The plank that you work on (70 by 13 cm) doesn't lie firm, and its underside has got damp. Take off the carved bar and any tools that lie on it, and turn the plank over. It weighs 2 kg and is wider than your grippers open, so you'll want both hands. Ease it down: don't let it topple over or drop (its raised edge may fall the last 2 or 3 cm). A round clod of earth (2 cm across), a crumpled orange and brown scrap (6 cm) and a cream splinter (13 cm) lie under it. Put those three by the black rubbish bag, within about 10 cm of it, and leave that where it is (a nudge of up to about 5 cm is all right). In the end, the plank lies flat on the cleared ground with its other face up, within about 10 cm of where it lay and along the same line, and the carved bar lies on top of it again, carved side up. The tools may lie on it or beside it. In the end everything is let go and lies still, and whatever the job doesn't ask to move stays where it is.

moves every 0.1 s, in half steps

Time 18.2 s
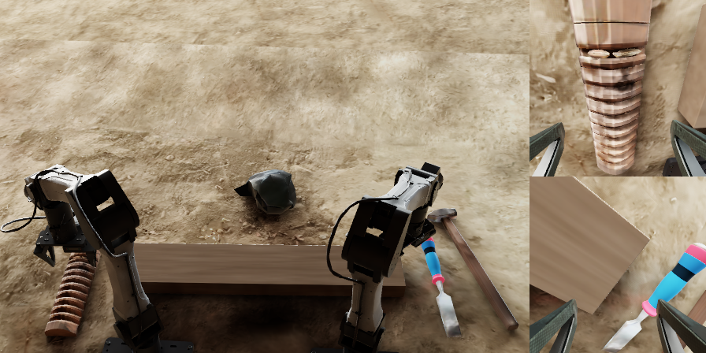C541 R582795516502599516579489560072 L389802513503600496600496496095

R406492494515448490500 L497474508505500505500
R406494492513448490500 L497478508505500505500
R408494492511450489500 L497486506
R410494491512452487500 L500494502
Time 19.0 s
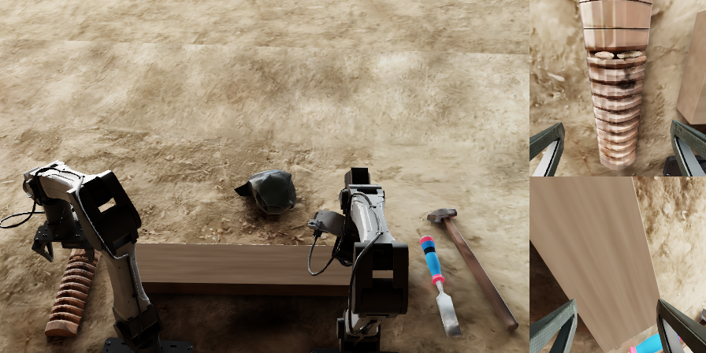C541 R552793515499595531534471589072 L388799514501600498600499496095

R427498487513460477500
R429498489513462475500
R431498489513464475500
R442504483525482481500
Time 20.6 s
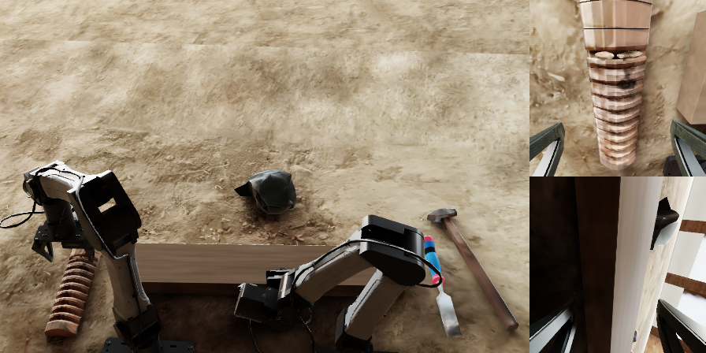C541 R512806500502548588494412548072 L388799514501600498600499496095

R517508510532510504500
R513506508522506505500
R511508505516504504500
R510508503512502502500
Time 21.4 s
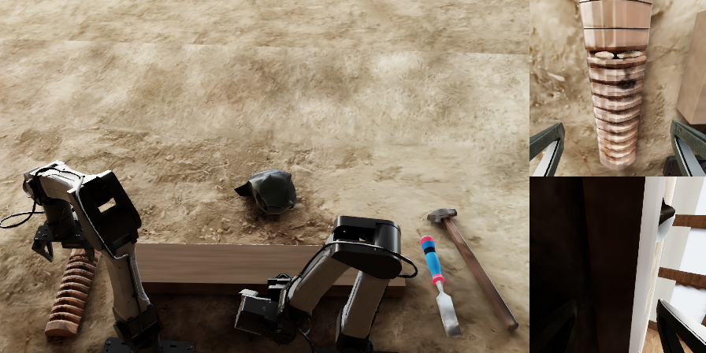C541 R512811502503541591498409541072 L388799514501600498600499496095

R512504503508502497500
R512502503508502497500
R512498502508502497500
R510496501509502495500
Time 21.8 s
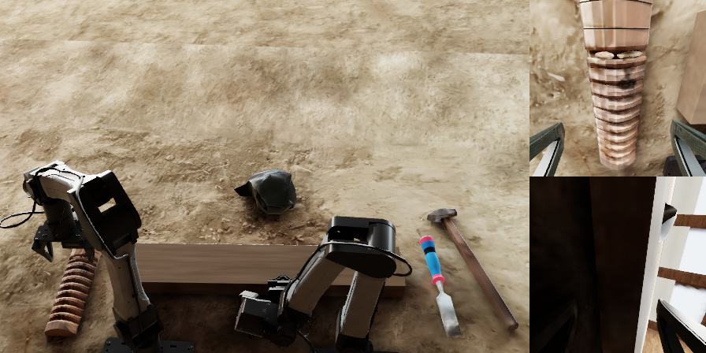C541 R512812502503540592498408540072 L388799514501600498600499496095

R510496501506502497500
R510496501506502497500
R508496501
R508496501
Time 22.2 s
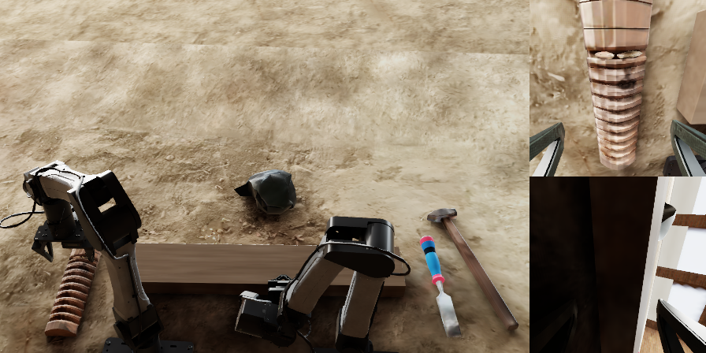C541 R513812502504539592498408539072 L388799514501600498600499496095

R508496501
R508496501
R506498501
hold
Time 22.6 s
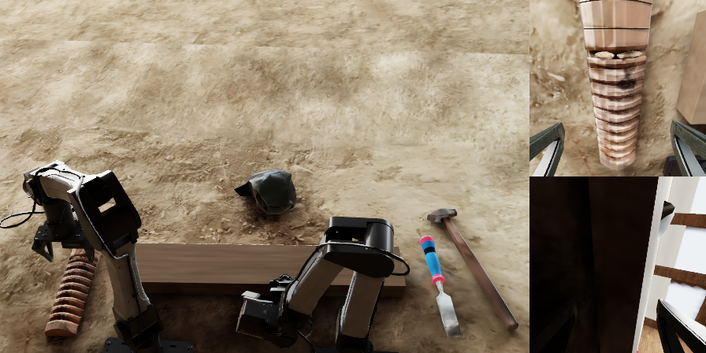C541 R514812502505538593497407538072 L388799514501600498600499496095

hold
hold
hold
hold
R499498510
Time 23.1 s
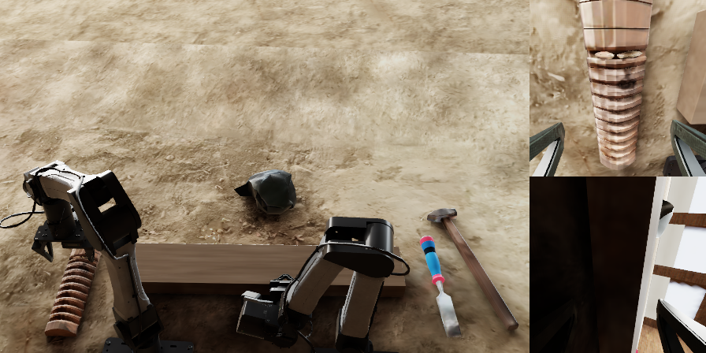C541 R514812502504537593498407537072 L388799514501600498600499496095

R499498520
R501498526
R502498529497496492500
R500500528495494489500
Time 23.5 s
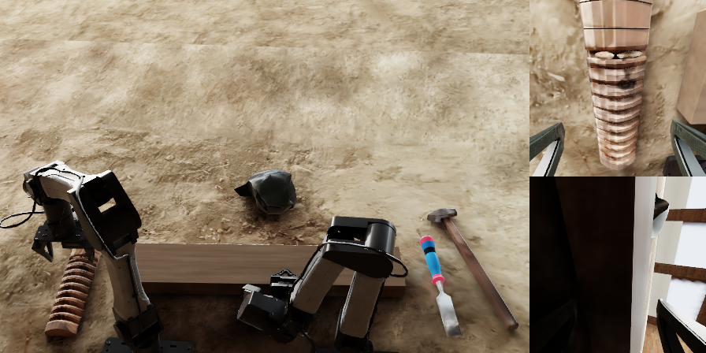C541 R514811506505535594503406535072 L388799514501600498600499496095

R501502524493494489500
R499504520494492487500
R496504518493492491500
R496504518493494491500
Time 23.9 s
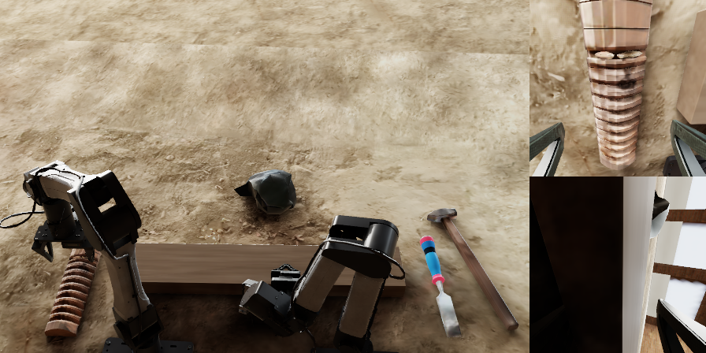C541 R514811510505535593501406535072 L388799514501600498600499496095

R497506512493494493500
R495506511495494495500
R494506513495494495500
R497508510495494493500
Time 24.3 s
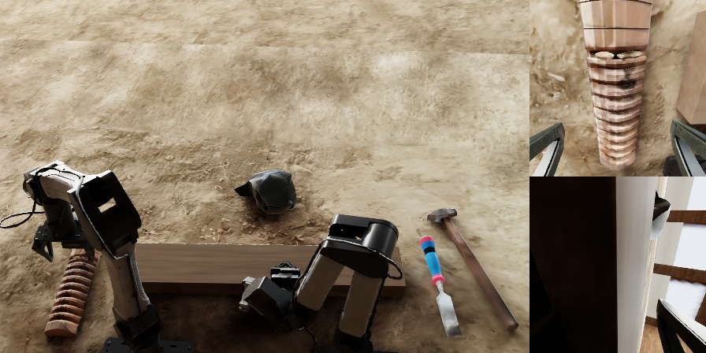C541 R514811511505536593500407536072 L388799514501600498600499496095

R497506506495494493500
R498506504495496495500
R496504503496496498500
R496504503
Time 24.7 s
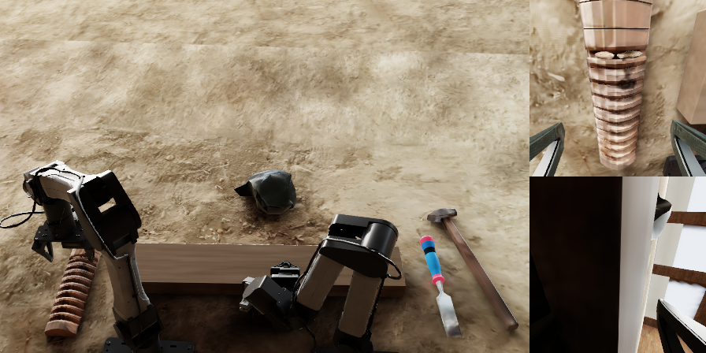C541 R514811512505536593498407536072 L388799514501600498600499496095

R496504501
R496504501
R496504501
hold
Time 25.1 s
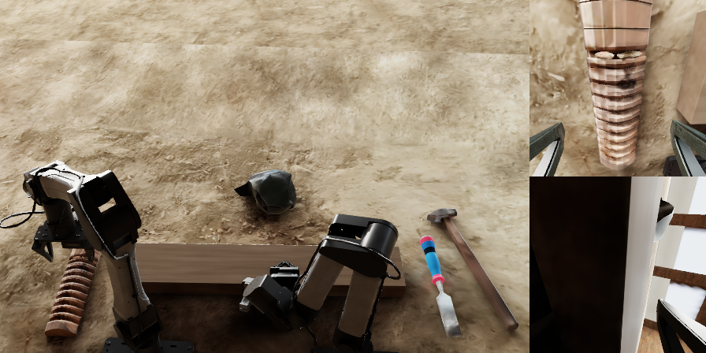C541 R514812512504537593497407537072 L388799514501600498600499496095

hold
hold
hold
hold
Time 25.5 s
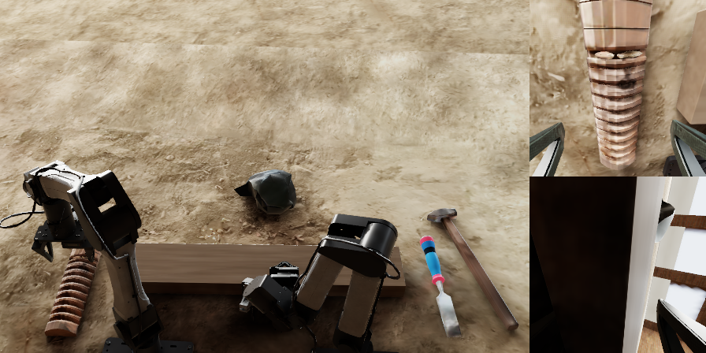C541 R514812512504538593497407538072 L388799514501600498600499496095

R500500500500502500488 L509484505500486500500
R500502500500502500488 L521468513500472500500
R500504500500500502460 L528452520502460502500
R502498502504502502460 L531446524502452502500
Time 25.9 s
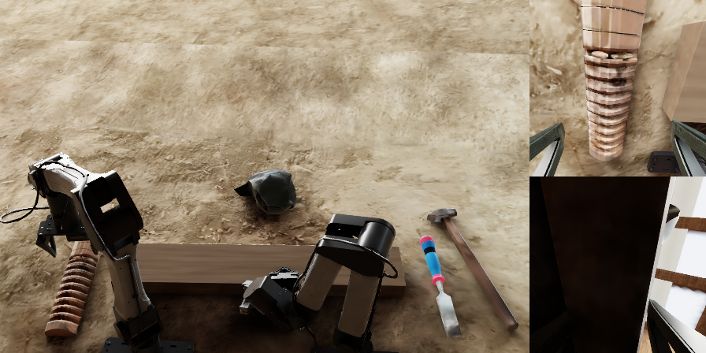C541 R514814512503539592496408539055 L392794515502600498600498508095

R501494504504504502460 L531446524502446502500
R501494504504504501460 L531448524502442502500
R500490500502504500460 L535452525502440502500
R500488498500504500490 L537454527502440500500
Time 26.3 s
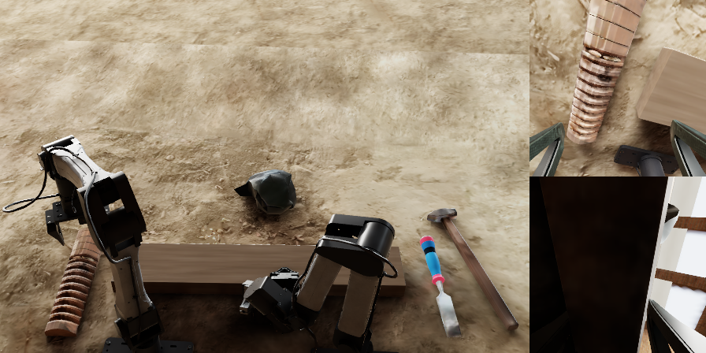C541 R514814511503539592496408539055 L397786518502600498596499529095

R498474500496504503490 L543458530502440500490
R499464504494504503490 L544464532502440500490
R499456508489502505490 L550474533500440500495
R498452514488500502460 L552480533500438498500
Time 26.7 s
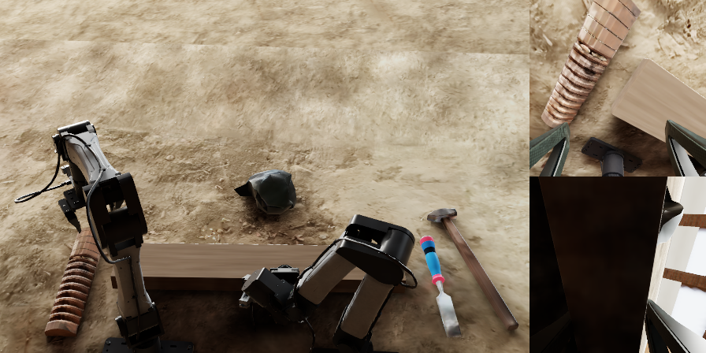C541 R514811511503547588498412547052 L405778524501600500583499556086

R497444520486500502460 L556490533498438498500
R496436528484500500460 L556498535498436498500
R496434534484500500490 L558510536497436496500
R495430540484500498490 L558516536495436495500
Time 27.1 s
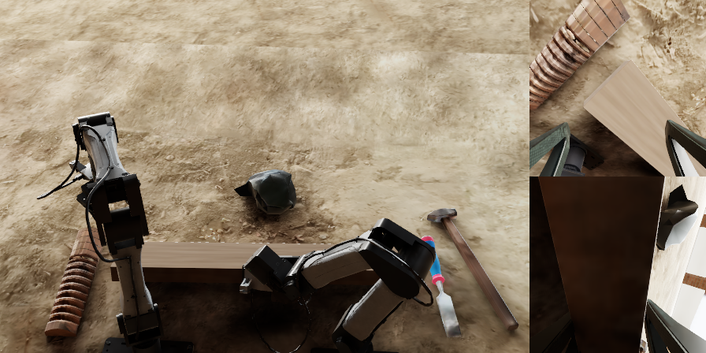C541 R514807513503561579499421561051 L415775529501600502565498576086

R496430544480500497490 L558522536495436495500
R496430550476500499490 L560522538495438495500
R495432556474500499490 L558520536495438495500
R494438560470498498490 L560520538495438495500
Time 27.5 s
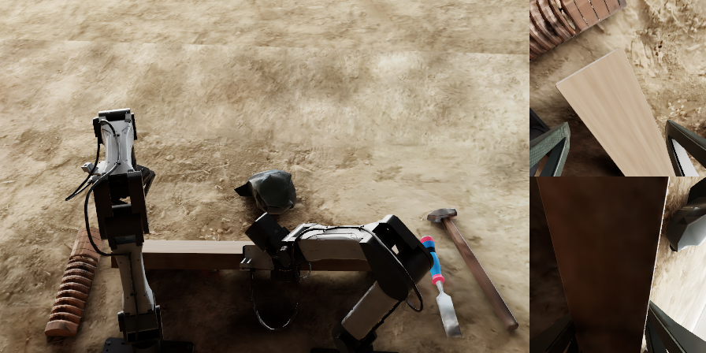C541 R514802517505578563500437578049 L425776534501600501542498591086

R494444562468498500490 L560522538495436495500
R492450563467496502490 L559522540497436496500
R492456565467496502490 L554522537496442498500
R492462565465496504490 L550522535496446498500
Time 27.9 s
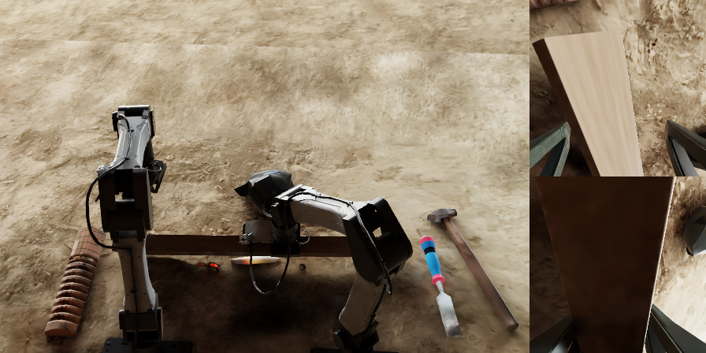C541 R515797524506591541501459591047 L433777539501600501517499599086

R492468565467496504490 L533520526496462498500
R490474561467496506460 L518518516496474498500
R489482555469496506460 L507516511496486498500
R490488547471496506460 L507516511496494498500
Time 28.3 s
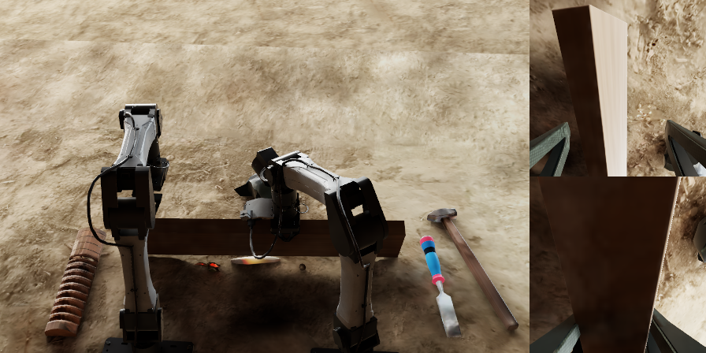C541 R515794531506597522502478597042 L436777541501600501504499600086

R490492535481496506460 L507518511
R489494525483496506460 L507518509
R489494521483498506461 L505516507
R489496521483498506460 L504508502
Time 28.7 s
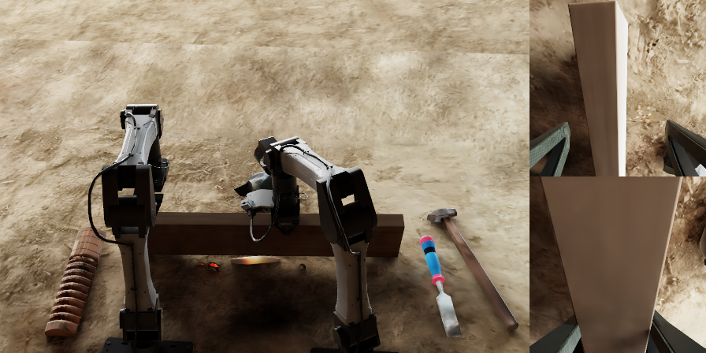C541 R515794536506599509502491600041 L436779542501600500503500600086

R489496521485498506490 L504504502
R490496519487498504490 L502504500
R490496519487498504490
R490496517489498505490
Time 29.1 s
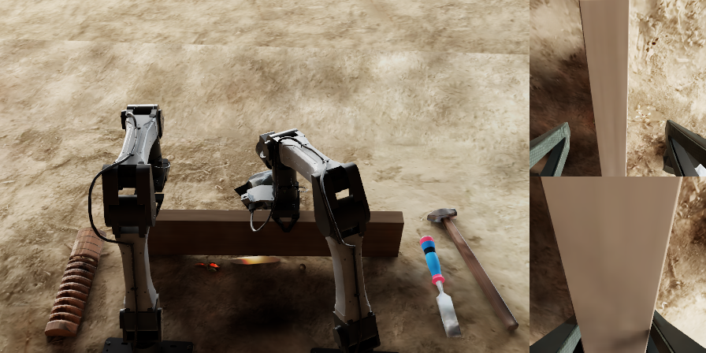C541 R515795538506600501502498600041 L436779542502600500503500600086

R488496513493498505490
R489496509
R489494507
R489494507
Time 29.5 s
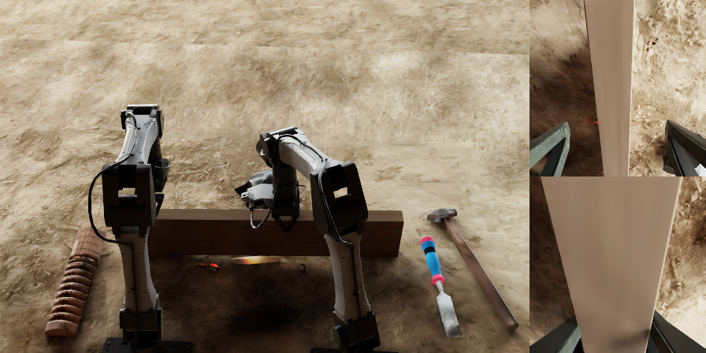C541 R515795539506600498502502600041 L436779542502600500503500600086

R489496507
R489496507
R489494505
R489494505
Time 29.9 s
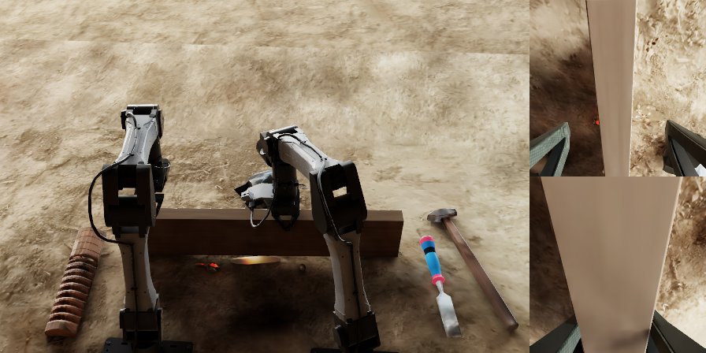C541 R515795539506600497502503600041 L436779542502600500503500600086

R491494505
R493496505
R494494503
R494494503
R494496503
R494496503
R494496503
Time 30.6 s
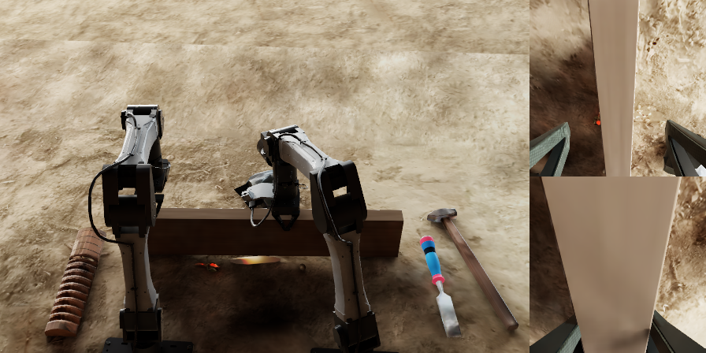C541 R515795539505600497503503600041 L436779542502600499503501600086

R494496501
R496496501
R496496501
R496496501
R496496501
R496496501
R496496501
R496496501
R496496501
R496496501 L500518500502500498500
R496496501 L498536502
R496496501 L499546496
R496496501 L499542496504500499500
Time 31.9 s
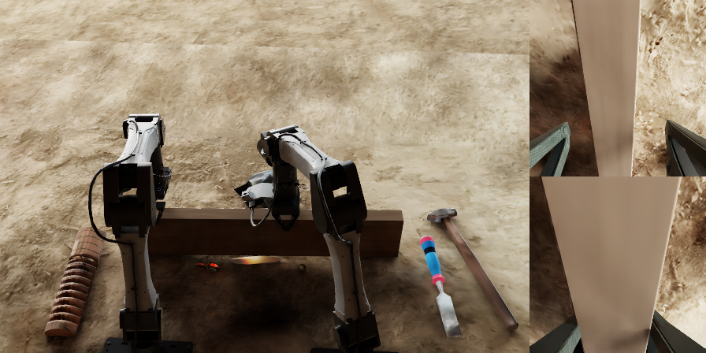C541 R515795539505600497503503600041 L437786543502600499503501600086

R496496501 L497530496
R496496501 L497520494
R496496501 L494510497
R496496501 L494508497
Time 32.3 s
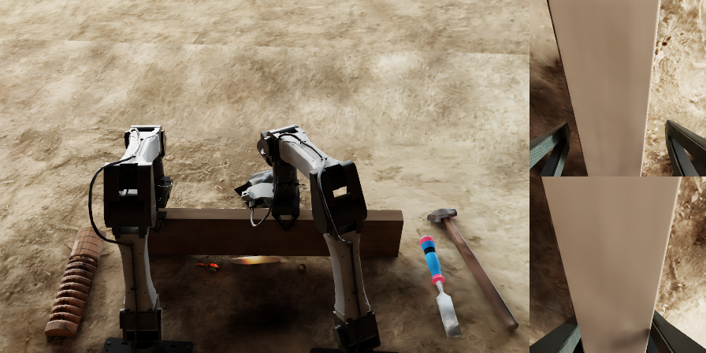C541 R515795539505600497503503600041 L437794542503600499504501600086

R496496501 L494504497
R496496501 L496500498
R496496501 L496498499
R496496501 L494500501
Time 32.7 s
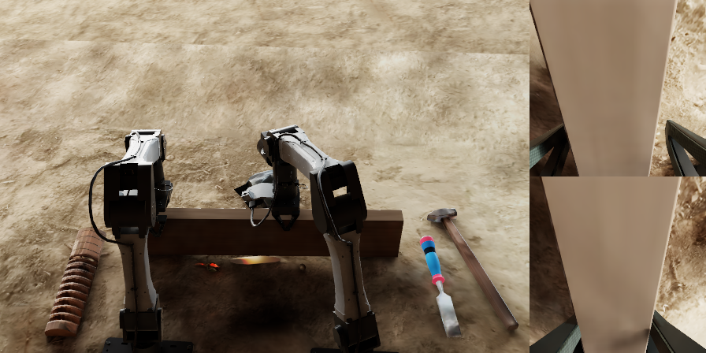C541 R515795539505600497503503600041 L437797542503600499504501600086

R496496501 L494502499
R496496501 L494500499
R496496501 L496494499
R496496501 L496490501
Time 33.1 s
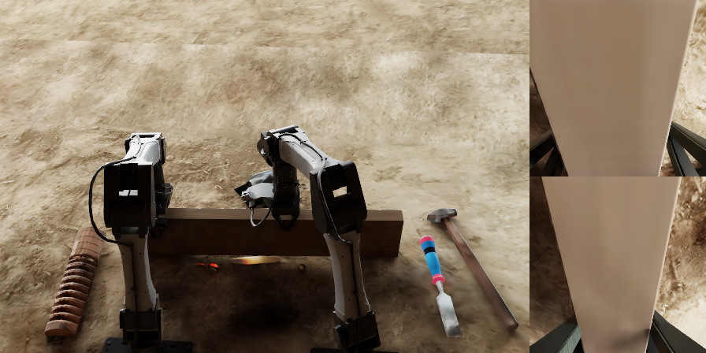C541 R515795539505600497503503600041 L436798542503600499504500600086

R496496501 L496488501
R496496501 L496488501
R496496501 L496488501
R496496501 L496488501
R496496501 L496488501504500499460
R496496501 L498490500504500499460
R496496501 L500494500502500500460
